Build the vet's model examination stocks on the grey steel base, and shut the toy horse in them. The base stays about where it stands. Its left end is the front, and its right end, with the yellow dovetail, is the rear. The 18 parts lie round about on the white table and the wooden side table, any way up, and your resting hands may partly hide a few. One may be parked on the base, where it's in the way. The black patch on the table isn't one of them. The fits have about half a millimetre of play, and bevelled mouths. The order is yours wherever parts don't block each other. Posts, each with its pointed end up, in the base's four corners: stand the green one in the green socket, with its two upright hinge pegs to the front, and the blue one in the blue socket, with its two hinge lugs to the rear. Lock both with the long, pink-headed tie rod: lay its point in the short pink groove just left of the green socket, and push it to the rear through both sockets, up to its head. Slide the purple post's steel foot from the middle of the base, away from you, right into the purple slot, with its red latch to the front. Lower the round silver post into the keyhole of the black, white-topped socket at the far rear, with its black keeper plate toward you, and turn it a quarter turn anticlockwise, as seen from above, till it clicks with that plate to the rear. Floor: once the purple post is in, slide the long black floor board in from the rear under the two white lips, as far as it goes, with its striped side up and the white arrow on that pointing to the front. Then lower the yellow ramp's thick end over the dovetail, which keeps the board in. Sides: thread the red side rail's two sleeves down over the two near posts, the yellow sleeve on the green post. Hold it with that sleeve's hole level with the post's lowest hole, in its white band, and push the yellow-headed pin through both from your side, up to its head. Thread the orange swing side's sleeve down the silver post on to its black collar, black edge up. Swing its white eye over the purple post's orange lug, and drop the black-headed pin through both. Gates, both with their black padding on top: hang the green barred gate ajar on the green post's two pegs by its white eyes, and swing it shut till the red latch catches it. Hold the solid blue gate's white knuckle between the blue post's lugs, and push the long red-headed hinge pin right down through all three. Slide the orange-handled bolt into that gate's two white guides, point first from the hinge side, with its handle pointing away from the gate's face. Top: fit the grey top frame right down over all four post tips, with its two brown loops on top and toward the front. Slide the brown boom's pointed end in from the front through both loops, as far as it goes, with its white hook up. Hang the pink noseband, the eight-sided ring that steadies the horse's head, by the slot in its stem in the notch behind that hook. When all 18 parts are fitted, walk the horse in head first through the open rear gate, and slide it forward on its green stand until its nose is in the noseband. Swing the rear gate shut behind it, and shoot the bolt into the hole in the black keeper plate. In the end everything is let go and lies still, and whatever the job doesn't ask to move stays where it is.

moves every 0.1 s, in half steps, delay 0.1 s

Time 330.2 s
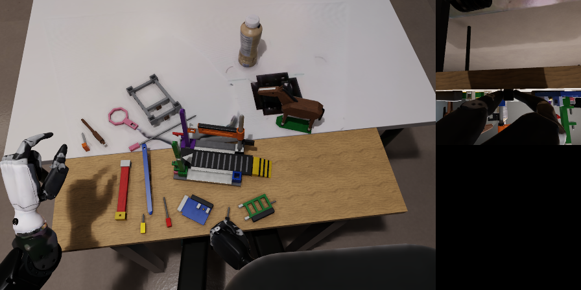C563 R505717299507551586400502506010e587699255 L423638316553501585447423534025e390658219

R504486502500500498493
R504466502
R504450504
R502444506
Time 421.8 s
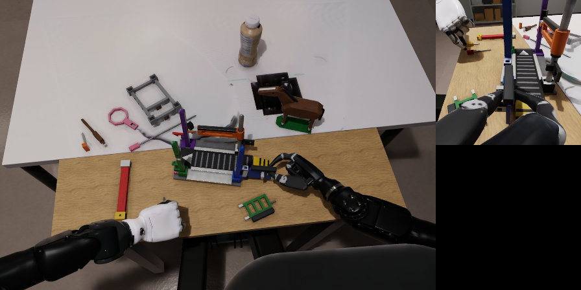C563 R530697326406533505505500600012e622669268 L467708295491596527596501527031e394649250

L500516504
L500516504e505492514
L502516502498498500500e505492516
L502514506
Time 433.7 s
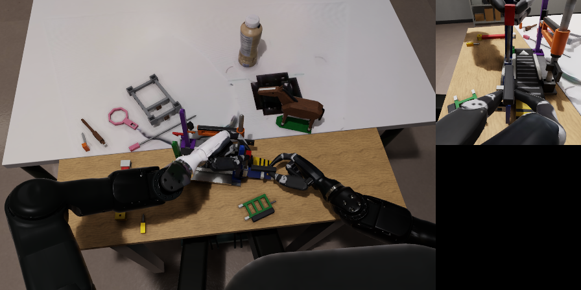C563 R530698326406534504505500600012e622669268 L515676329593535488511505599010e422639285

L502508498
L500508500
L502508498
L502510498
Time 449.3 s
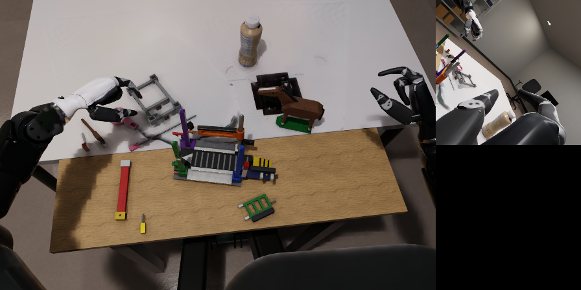C563 R581635347407494537526419553024e626672258 L447661353574567499521478595031e403634269

R560520457506520496500 L448552518487482513500e506530500
R557524460502524494500 L454550520487478509500
R555526462499528490500 L454552522487478511500
R542526473497524492500e500526446 L465540517489484509500
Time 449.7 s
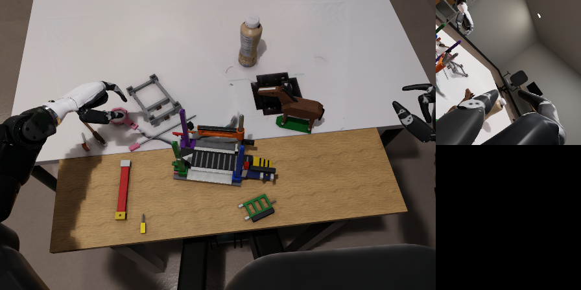C563 R591637340414496551531416545024e628677248 L437671357568573504508488599031e403637269

R532526476495526490500e492532449 L466532525493480513500
R526524480495532490500 L461530533494472520500
R514518477499534490500 L457526535498470522500
R506512478503534488500 L459522531500474522500
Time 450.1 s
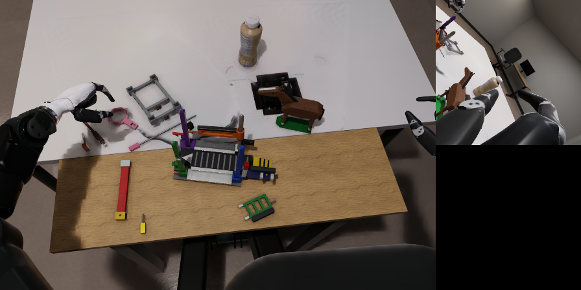C563 R595640337428503569533414538024e627681240 L427677363556582514488491599031e404637270

R486504475507532489500 L456530521498476524500
R476496474511530489500 L453540510494478526500
R479496480508516495500 L472528502495488516500e504512500
R491504491 L475532492495490512500e498516496
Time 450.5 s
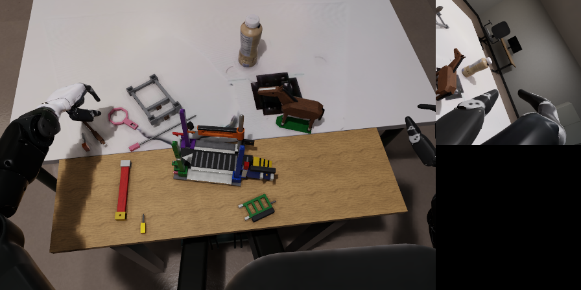C563 R592638333439502579532409527024e624685236 L418682365541589519476490597031e405637271

R500508500 L467544483491486513500
R504506500 L460554479489484515500
R502506500 L460552473489488513495
R502504500 L460552467487488513495
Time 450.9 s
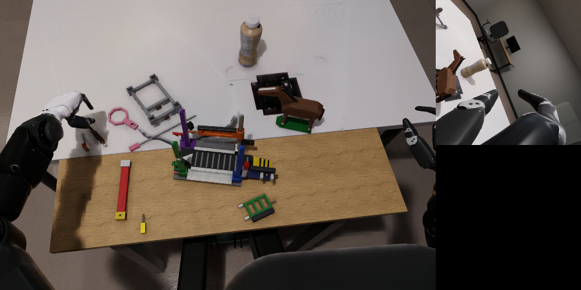C563 R592639333440503580533410528024e624685236 L411691361531594516468494594031e404640269

L459550465487488513500
L474534476491494507500
L482528479492496505500
L482526479492494505500
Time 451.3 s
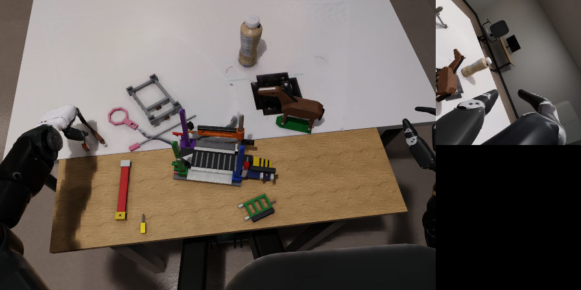C563 R592639333440503580533410528024e623685236 L407697357526596513463498593031e403641268

L482524479494494506500
L485522481494496504500
L487518483494498502500
L489514487496498502500
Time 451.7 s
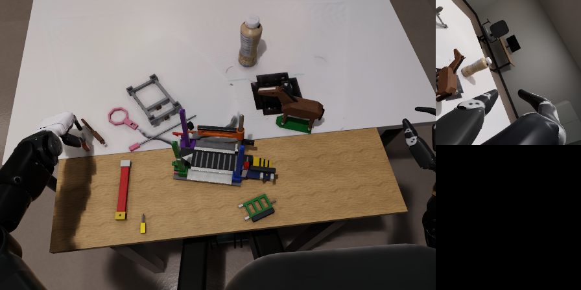C563 R592639333440503580533410528024e623685236 L404701354524597510460500592031e402642267

L491514487496498502500
L491514487496498504500
L493514487496498504500
L493512489
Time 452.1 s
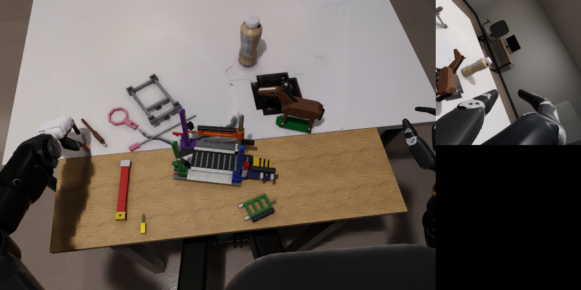C563 R592639333440503580533410528024e623685236 L402703352522597509459501591031e402642266

L494508494
L496504496
hold
hold
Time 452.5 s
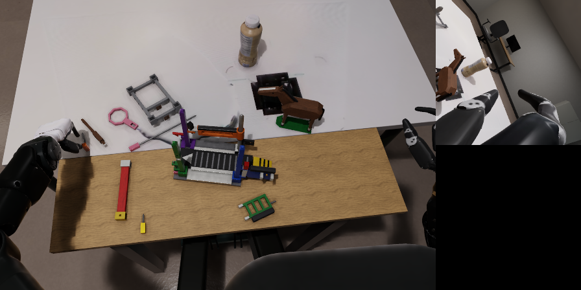C563 R592639333440503580533410528024e623685236 L402703351522597508458502591031e402643266

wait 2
L502518496498500500500
L504536494
L508542497
L516542501
L514530503
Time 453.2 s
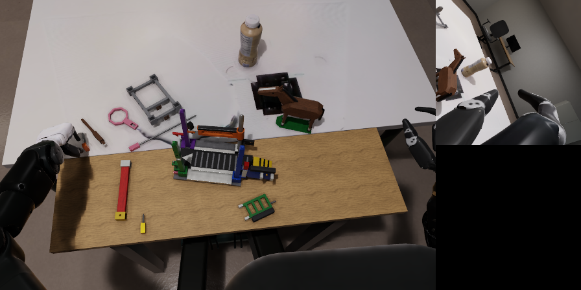C563 R592639333440503580533410528024e623685236 L402710350521597507458503591031e403646266

L512522503
L508512503500500500471
L506506500500500500471
L506502500500500500494
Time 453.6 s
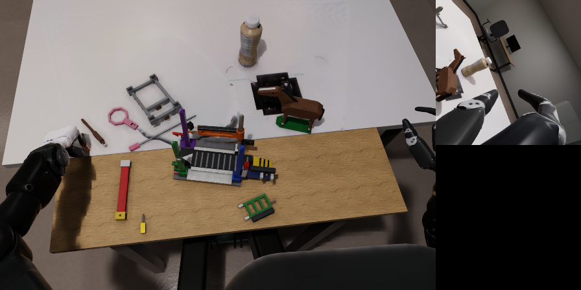C563 R592639333440503580533410528024e623685236 L403712350521597507458503591010e404647267

L502502500500500500494
L502502500500500500494
L502480502
L502462502
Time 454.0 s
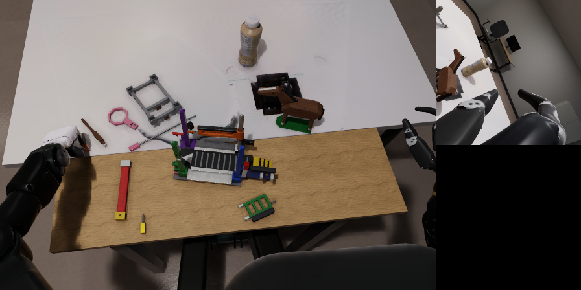C563 R592639333440503580533410528024e623685236 L404711350521597506458503591010e404646267

L502446504
L496440504
L498460504
L500480504
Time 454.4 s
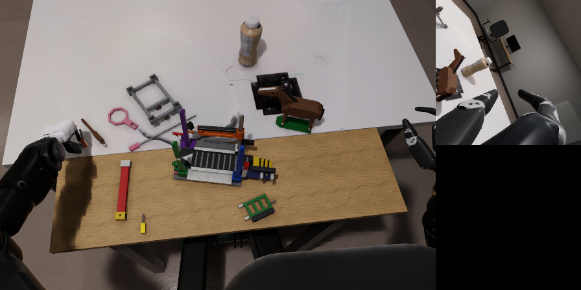C563 R592639333440503580533410528025e623685236 L403703351521598507458502591010e402643266

L500494502
hold
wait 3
L513496491504512506494
L523494484505526512494
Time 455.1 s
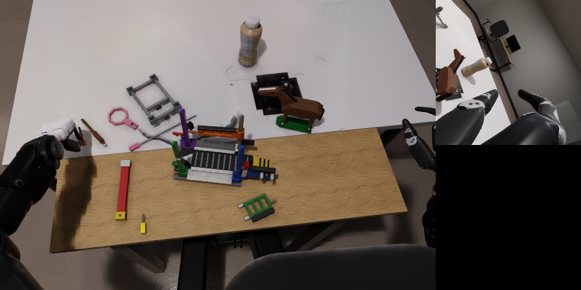C563 R592639333440503580533410528025e623685236 L405702350519598507463501593010e401641265

L530496476507532517494
L532500472507534517494
L539500469507534517494
L539500469507534517494
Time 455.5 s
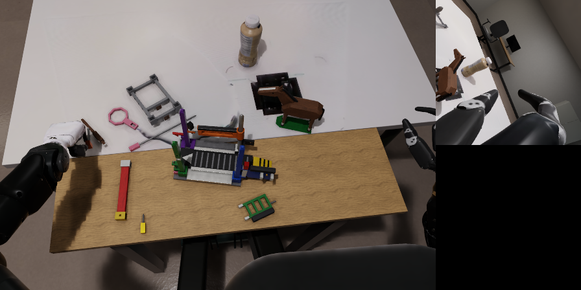C563 R592639333440503580533410528025e623685236 L412701345509599509485492599010e397639261

L541500469507534517494
L541500469505534514494
L545500467505534514494
L545500467507534517494
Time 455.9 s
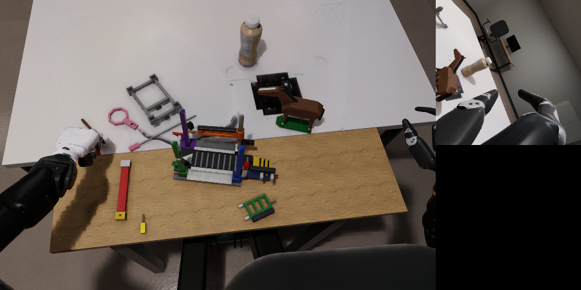C563 R592639333440503580533410528025e623685236 L419700340501599512506488599010e395637258

L545498467507532517494e490506479
L543500469507532517494e491510481
L543504467507530515494
L543506467507530517494
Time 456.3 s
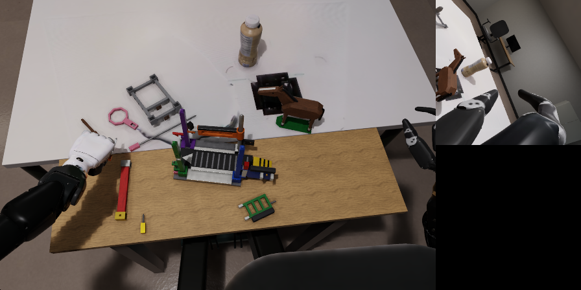C563 R592639333440503580533410528025e623685236 L427699335492598520530484594010e394637255

L538504471508530521494
L536500475510530521494
L534498477511528519494e495520484
L532496478513526519494e494528479
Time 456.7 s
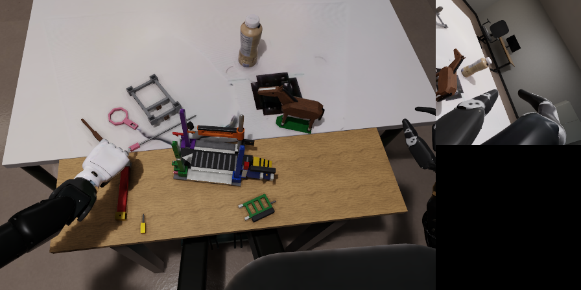C563 R592639333440503580533410528025e623685236 L435698331481593532554482583010e393638253

L530504472513526517494
L530508470513526519494
L528502472515526519494
L530500474517526517494e494528473
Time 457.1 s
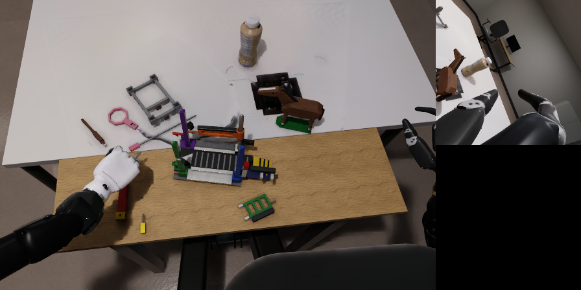C563 R592639333440503580533410528025e623685236 L440698327476586545568482571010e392641251

L528500472517526517494e495534467
L529508466513524515494
L531508462513526513494
L533504464515528513494
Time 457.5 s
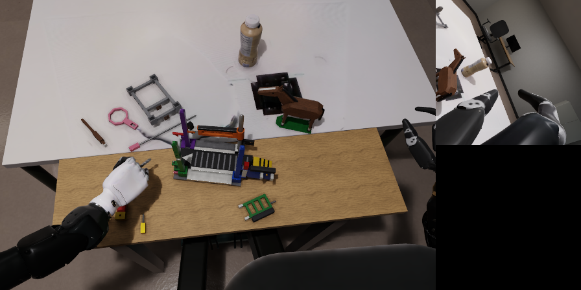C563 R592639333440503580533410528025e623685236 L446696321476574563583483553010e391645246

L535506465515530513494e496528470
L539508465515530513494e498536470
L547514468513528511494
L557518468513528511494
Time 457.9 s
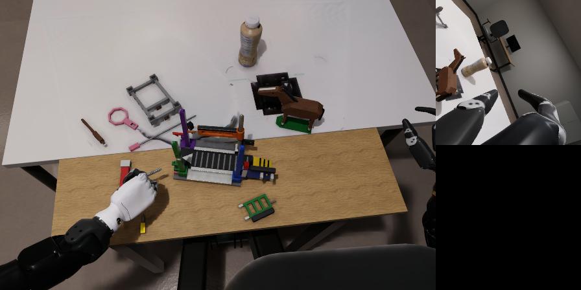C563 R592639333440503580533410528025e623685236 L452696317481564574592487536010e391649243

L570516477515530511494
L580518482515530511494e523550510
L555514488508520507494e518542501
L555512492508516503494
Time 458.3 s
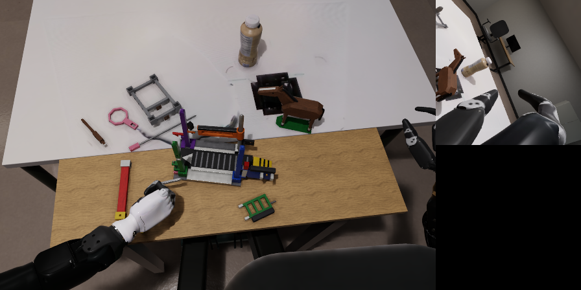C563 R592639333440503580533410528025e623685236 L465698314491554584598492516010e395656245

L564510499515518507494
L568512499512518505494
L572512502512516505494
L573504510515516507494
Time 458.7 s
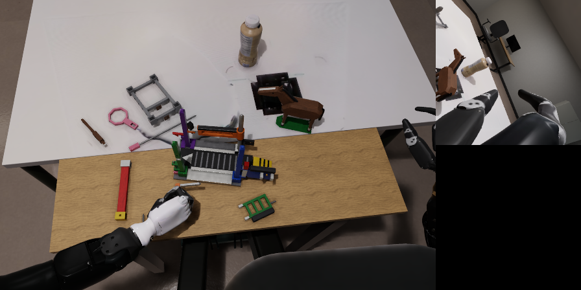C563 R592639333440503580533410528025e623685236 L475699314497545589600495506010e399662248

L578506508513516507494
L579502510516514505494
L579500512516512505494e552544530
L575498510514510503494e550540528
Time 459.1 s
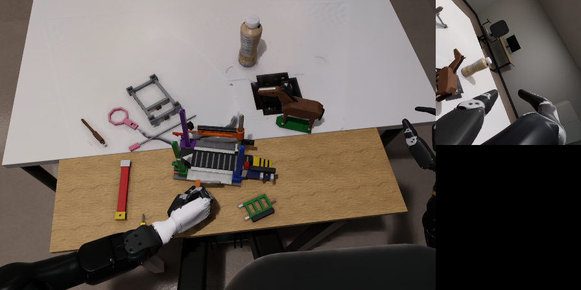C563 R592639333440503580533410528025e623685236 L489700316503535594600500496010e406668254

L552498506508506501494
L540498505506504502494
L538496505508504503494
L538496505508504503494
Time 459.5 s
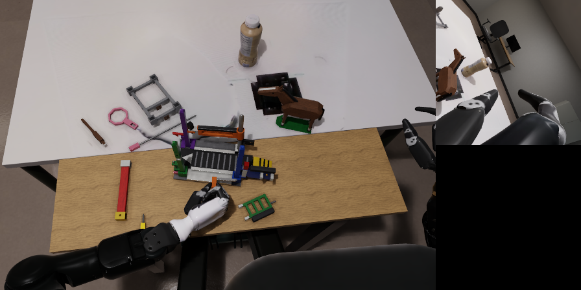C563 R592639333440503580533410528025e623685236 L498699318506528596600501493010e413672258

L534498503506504502494
L528498504
L522500502504502502494
L520500502
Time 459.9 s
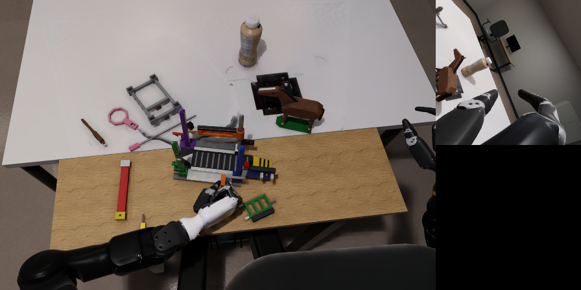C563 R592639333440503580533410528025e623685236 L502698319507526596600502492010e417674261

L518502501504502502494
L520498502
L518500501502502500494
L512500499
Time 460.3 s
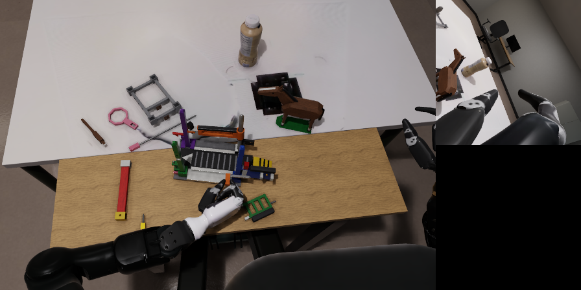C563 R592639333440503580533410528025e623685236 L505698319507524597600502492010e418675262

L506502498
L504502498
L504502498
L504502498
L504500498
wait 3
L506500502
L512500505500502500494
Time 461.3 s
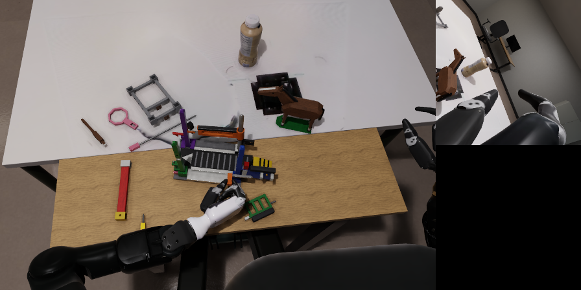C563 R592639333440503580533410528025e623685236 L506698319508524597600503492010e419675262

L512502505
L512502505
L514502503498502502494
L514502503
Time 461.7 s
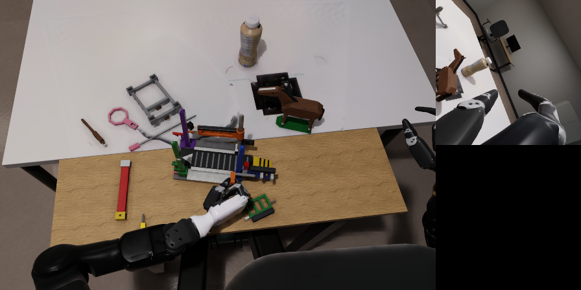C563 R592639333440503580533410528025e623685236 L508698320508524597600503491010e421675263

L508500503
hold
hold
hold
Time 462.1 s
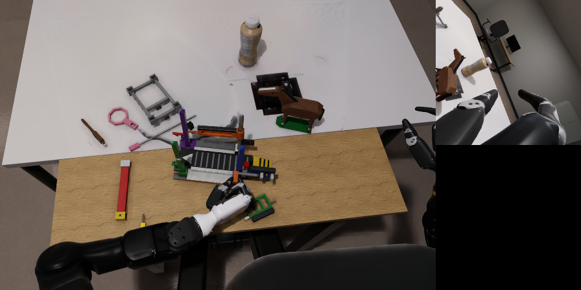C563 R592639333440503580533410528025e623685236 L509698320509524597599503490010e422675264

hold
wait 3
L500502500500502500494
L500502500502502498494
L502502500
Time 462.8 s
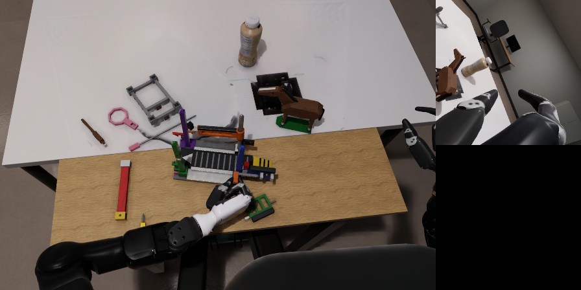C563 R592639333440503580533410528025e623685236 L509698321509524597599503490010e422675264

L506500498
L508500499
L510500499
L508500499
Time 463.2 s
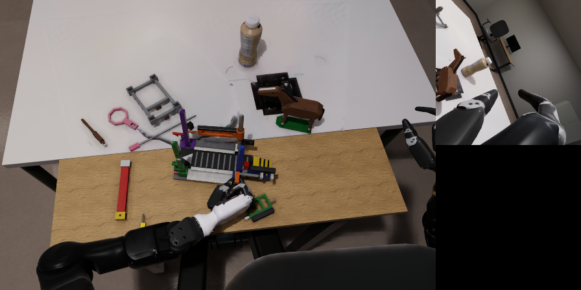C563 R592639333440503580533410528025e623685236 L510698320510524597599503489010e423676264

L508500499
L508500499498500500494
L508498499
L508498501498500498494
